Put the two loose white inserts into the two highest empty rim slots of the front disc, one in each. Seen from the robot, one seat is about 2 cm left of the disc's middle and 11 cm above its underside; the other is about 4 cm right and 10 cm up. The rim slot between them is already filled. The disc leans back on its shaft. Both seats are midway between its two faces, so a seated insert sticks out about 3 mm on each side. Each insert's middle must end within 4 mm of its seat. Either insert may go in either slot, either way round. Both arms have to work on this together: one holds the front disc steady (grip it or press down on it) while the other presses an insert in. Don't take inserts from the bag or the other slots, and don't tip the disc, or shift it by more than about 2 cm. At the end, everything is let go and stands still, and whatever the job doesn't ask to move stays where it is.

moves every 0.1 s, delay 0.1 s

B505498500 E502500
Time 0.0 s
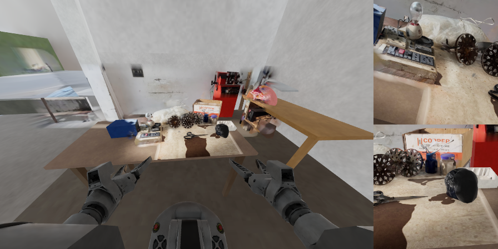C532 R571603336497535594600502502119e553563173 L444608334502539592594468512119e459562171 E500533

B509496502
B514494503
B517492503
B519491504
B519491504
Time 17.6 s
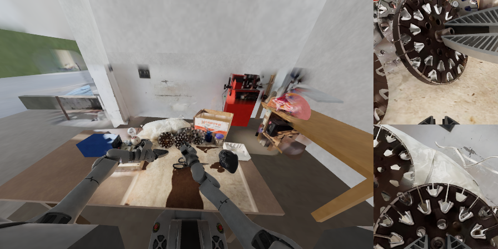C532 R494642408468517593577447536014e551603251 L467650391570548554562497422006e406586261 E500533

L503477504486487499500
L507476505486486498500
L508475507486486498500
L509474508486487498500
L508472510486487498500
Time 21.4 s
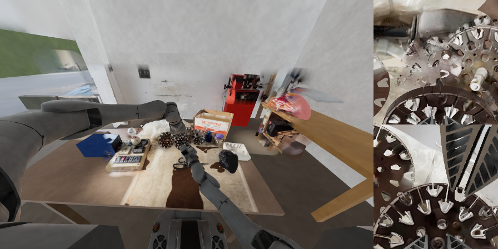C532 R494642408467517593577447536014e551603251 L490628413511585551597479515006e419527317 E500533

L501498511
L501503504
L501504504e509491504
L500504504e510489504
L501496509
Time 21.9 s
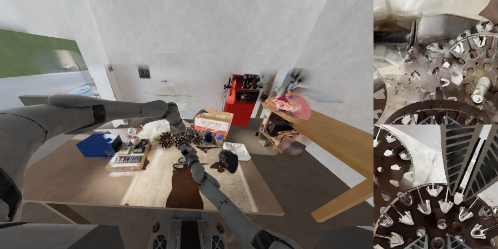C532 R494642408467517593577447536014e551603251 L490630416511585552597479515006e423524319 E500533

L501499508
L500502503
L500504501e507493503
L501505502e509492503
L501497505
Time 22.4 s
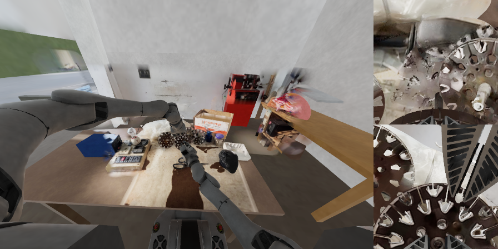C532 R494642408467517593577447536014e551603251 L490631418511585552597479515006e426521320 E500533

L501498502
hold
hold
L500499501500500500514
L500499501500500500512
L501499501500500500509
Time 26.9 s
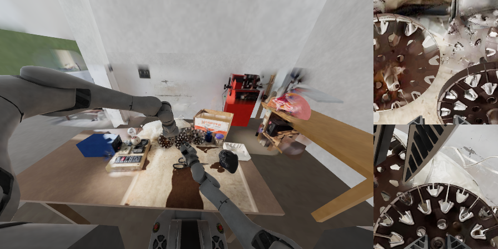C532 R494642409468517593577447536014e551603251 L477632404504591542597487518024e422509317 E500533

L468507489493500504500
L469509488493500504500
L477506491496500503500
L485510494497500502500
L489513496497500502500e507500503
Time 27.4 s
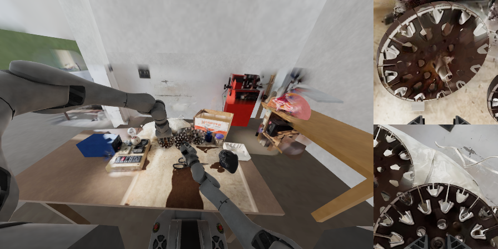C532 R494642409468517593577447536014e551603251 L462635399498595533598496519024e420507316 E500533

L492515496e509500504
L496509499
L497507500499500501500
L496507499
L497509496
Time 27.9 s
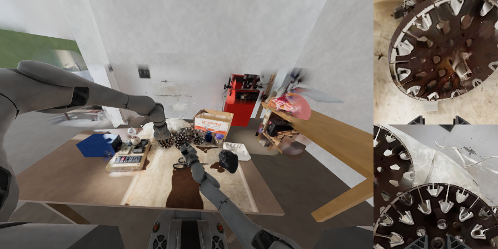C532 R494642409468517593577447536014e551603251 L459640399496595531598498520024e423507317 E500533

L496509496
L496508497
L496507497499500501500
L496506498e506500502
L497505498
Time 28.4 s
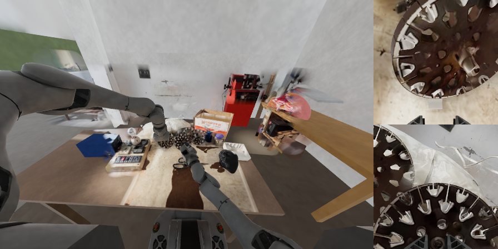C532 R494642409468517593577447536014e551603251 L457643397495596529598499520024e423509317 E500533

hold
hold
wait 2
L500512504
L500521507499499500500
L499525504
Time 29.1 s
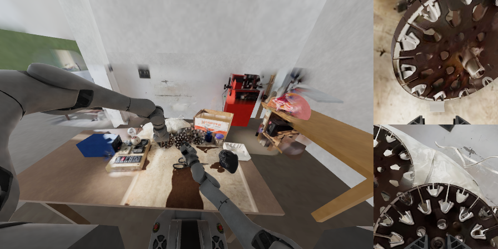C532 R494642409468517593577447536014e551603251 L457646399495595529598499521024e425510318 E500533

L501522501
L501513499
L500511500
L500511501
L500512500
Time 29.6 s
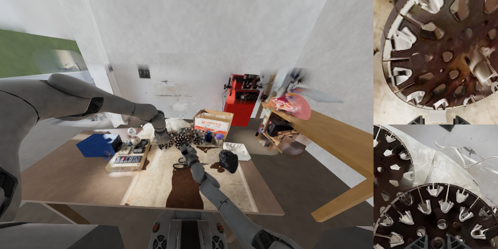C532 R494642409468517593577447536014e551603251 L456653401495596529598499522024e429515320 E500533

L500510499
L500509499
L500507499e498508500
L500507499e498508500
L496509497
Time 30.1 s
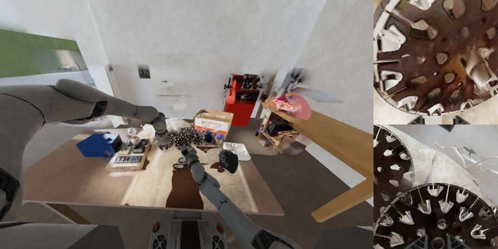C532 R494642409468517593577447536014e551603251 L457656402495596529598499521024e431518321 E500533

L497508498
L500506499
L501504498
L501502498
L500502498
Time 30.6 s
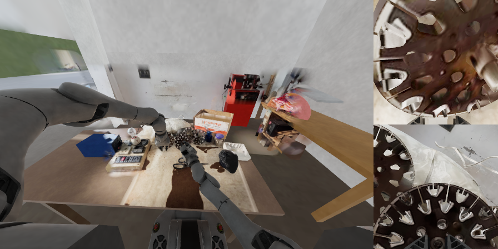C532 R494642409468517593577447536014e551603251 L456658402494596528598499522024e431520321 E500533

L500502498
L501502498
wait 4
L500500500500499500495
L500500500500499500495
L499500500500499500494
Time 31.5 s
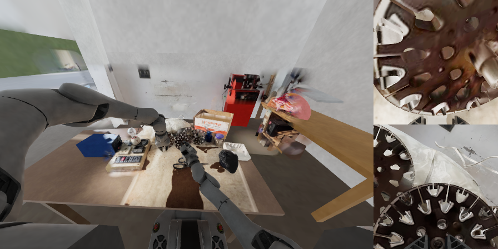C532 R494642409468517593577447536014e551603251 L456659402495596528598499521021e431520321 E500533

L500500500500499500494
L500500500500499500494
L500500500500500500495
L500500500500500500495
L500500500500500500495
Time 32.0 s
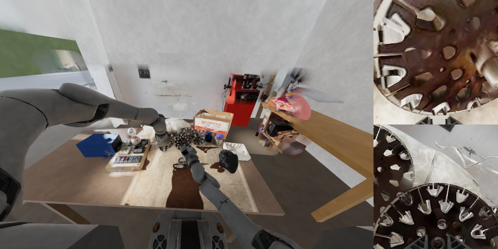C532 R494642409468517593577447536014e551603251 L456659402494596528598499522011e431520321 E500533

L500500500500500500495
L500500500500500500495
L500500500500500500507
hold
hold
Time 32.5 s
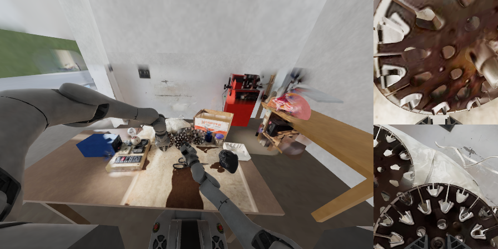C532 R494642409468517593577447536014e551603251 L456659402494596528598499522011e431520321 E500533

hold
L500492498
L501485497500498500500
L504484498501492500500
L507487499501489500500
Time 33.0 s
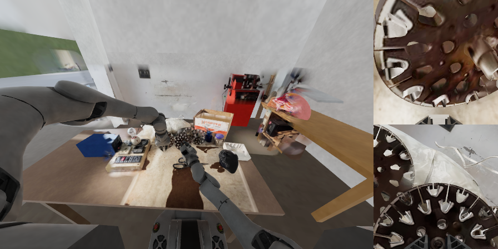C532 R494642409468517593577447536014e551603251 L457656400493596528597500524011e430519321 E500533

L509494498500486500500
L510497498500483500500
L511502496500482500500
L511503496501483500500
L511504496500483501500e512516503
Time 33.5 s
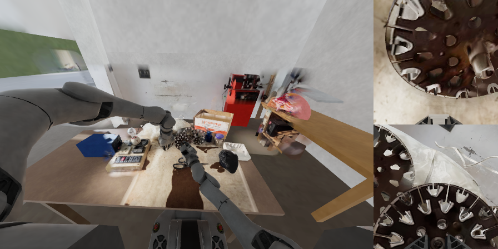C532 R494642409468517593577447536014e551603251 L461653399487596525588499548011e433519322 E500533

L511505495500482500500e515517504
L507510494500485500500
L507508496500488501500
L503504499500493501500
L503502501500495500500
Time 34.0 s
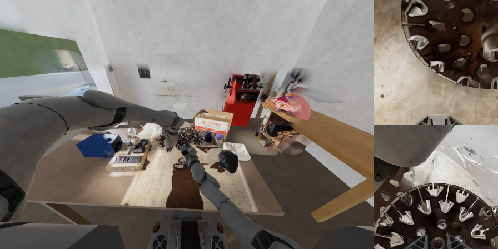C532 R494642408468517593577447536014e551603251 L467656396480596521571499571011e442524324 E500533

L501503500500495500500
L501503500500496501500
L500505499
L500505499
L499506499
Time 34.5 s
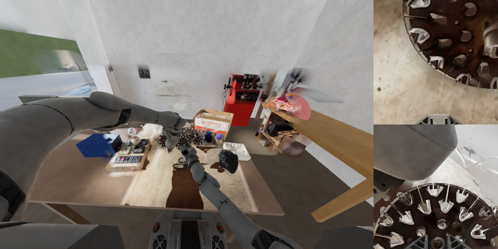C532 R494642408468517593577447536014e551603251 L467657396479596520567499575011e445525324 E500533

L500506500
L500504499
hold
hold
hold
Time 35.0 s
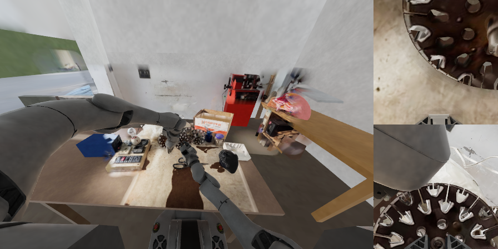C532 R494642408468517593577447536014e551603251 L467659396478596520566499575011e446527324 E500533

L501500499500500500517
L501500500500500500517
L500500500500500500511
hold
hold
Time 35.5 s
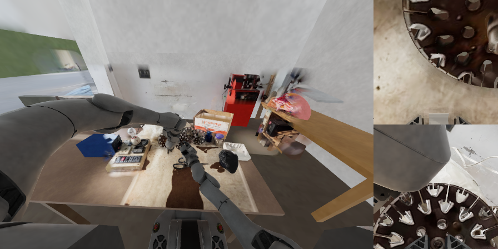C532 R494642408468517593577447536014e551603251 L467659396478596520566500575026e445526324 E500533

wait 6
L502490498501501500500
L503479496
L499477498505507500500
L496480499508511501500
L495485500510514501500
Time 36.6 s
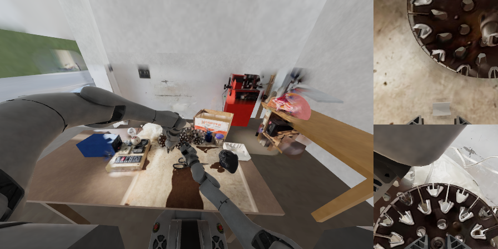C532 R494642408468517593577447536014e551603251 L468653393480595525571497570026e439521323 E500533

L495488501510515500500e467491492
L495490500510515500500e468494491
L493493498511515500500
L494493499511515500500
L495492500510514500500
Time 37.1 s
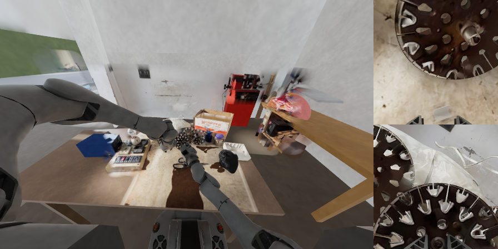C532 R494642408468517593577447536014e551603251 L466649392489588546588487546026e425517319 E500533

L496491500510515500500e485489492
L496492500511515500500e486490492
L498489503512515500500
L497491501511515500500
L496494500510515500500
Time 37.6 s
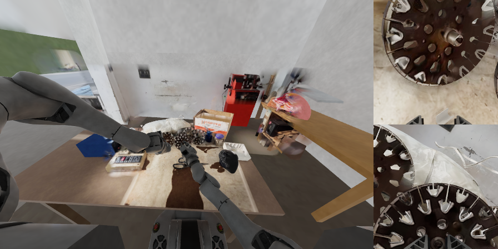C532 R494642408468517593577447536014e551603251 L463647391503578562597483517026e416515315 E500533

L496495500510515500500
L496497500511515500500
L496498499511515500500e478515485
L495501499510515500500e476518483
L490509494509514501500
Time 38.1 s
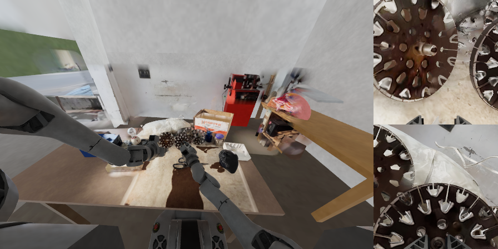C532 R494642408468517593577447536014e551603251 L463645391520566572598483489026e408518310 E500533

L490509495509514501500
L493506496509515500500e483521484
L493506496510515501500e482524482
L487511493509514502500
L491509494505508501500
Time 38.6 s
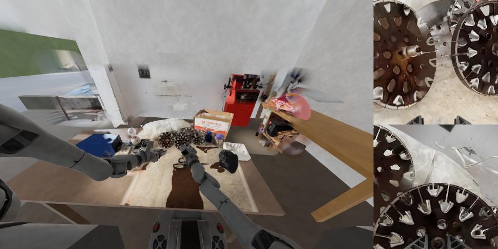C532 R494642408468517593577447536014e551603251 L461647390542553574590489457026e399529302 E500533

L495505497505507500500
L499504496506511500500e495517492
L497505496506510501500e495517492
L492510493505509502500
L496507493506511501500
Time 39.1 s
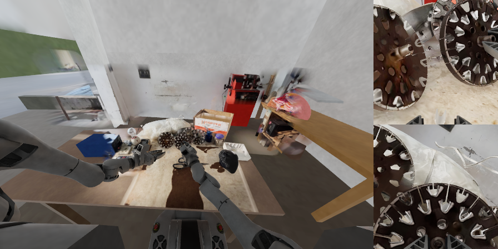C532 R494642408468517593577447536014e551603251 L459648389552546572583494444026e398536300 E500533

L497505495506511500500
L499505495503506500500
L500505497
L502501498
L500500500
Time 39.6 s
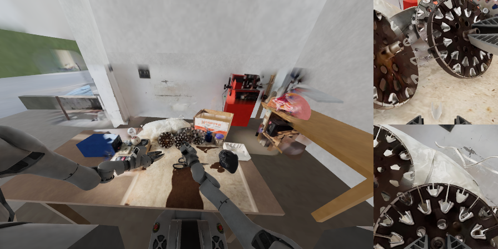C532 R494642408468517593577447536014e551603251 L458650387560541568575499434026e399542300 E500533

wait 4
L508505508
L514510515
L515513514500500501500
L512513509
L506508506
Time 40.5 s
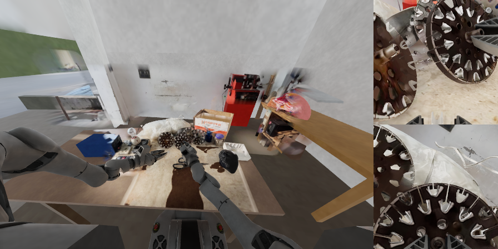C532 R494642408468517593577447536014e551603251 L462652393560540569575500434026e404546303 E500533

L504507506
L503507507
L505507505
L504507503
L504506503
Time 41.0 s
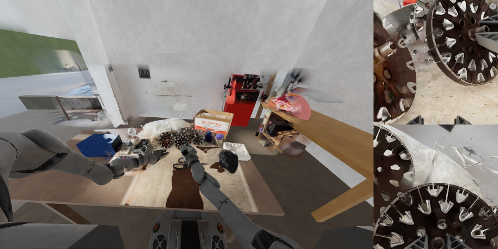C532 R494642408468517593577447536014e551603251 L465655396560540569575500434026e407548305 E500533

L502504502
L502504502
L502505503
L503505503
L502504502
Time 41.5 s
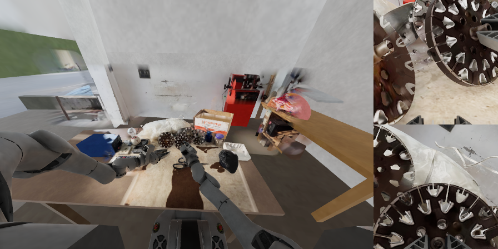C532 R494642408468517593577447536014e551603251 L466656398560540569575500434026e409550306 E500533

L500503500
L499503500
L499502500
hold
hold
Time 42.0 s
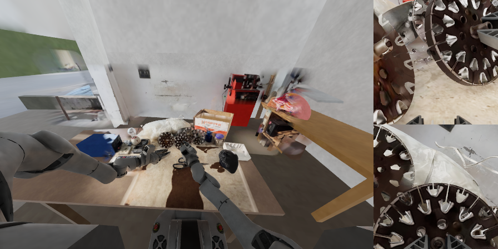C532 R494642408468517593577447536014e551603251 L467657398560541569575500434026e410550306 E500533

hold
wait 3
L501500500500499500495
L500500500500499500495
L499500500500500500494
L499500500500500500494
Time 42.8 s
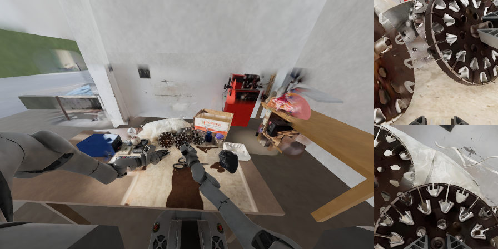C532 R494642408468517593577447536014e551603251 L467657398560541569576500435020e410550306 E500533

L499500500500500500494
L499500500500500500494
L500500500500500500495
L500500500500500500495
L500500500500500500495
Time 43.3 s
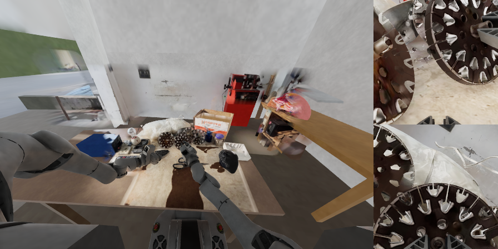C532 R494642408468517593577447536014e551603251 L467657398560541569576500435008e410550306 E500533

L500500500500500500495
L500500500500500500495
L500500500500500500495
L500500500500500500507
hold
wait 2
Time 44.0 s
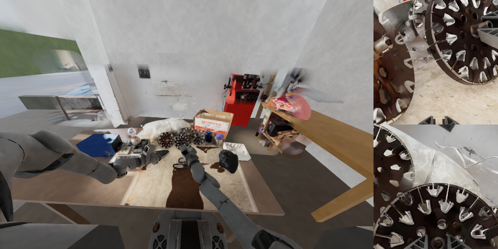C532 R494642408468517593577447536014e551603251 L467657398560541569576500435006e410550306 E500533

L497493496
L494485492499499500500
L498476497495497502500
L504470502491496504500
L512462509489495506500
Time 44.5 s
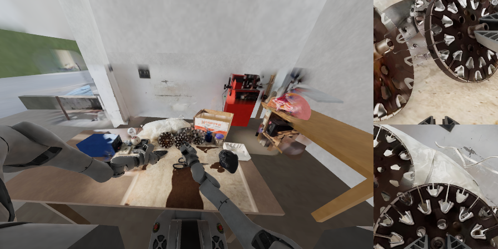C532 R494642408468517593577447536014e551603251 L465653394557547567577497437006e405540305 E500533

L515461512487494507500
L518461513486494507500e497442497
L519464512486495507500e505449500
L518468509485495508500
L520469508486495509500
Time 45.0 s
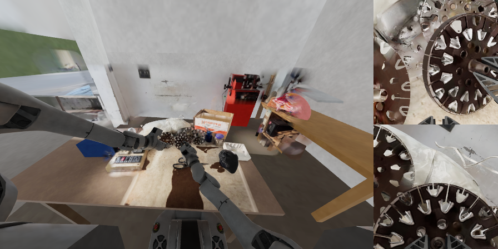C532 R494642408468517593577447536014e551603251 L471639398544567559584492447006e402514305 E500533

L525470509488495512500
L526475509490496514500
L529481508494497516500e550479520
L529486507497498518500e555487519
L529497502500499519500
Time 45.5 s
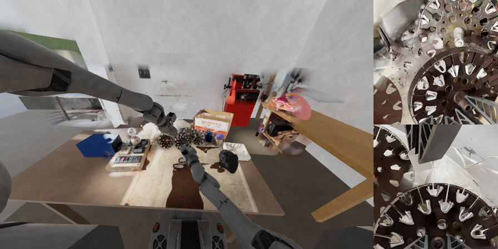C532 R494642409468517593577447536014e551603251 L483625403519586547591503459006e424496313 E500533

L529501502503501519500
L531504500505502518500
L530504501506502518500
L529504500505502516500
L526504500504502513500
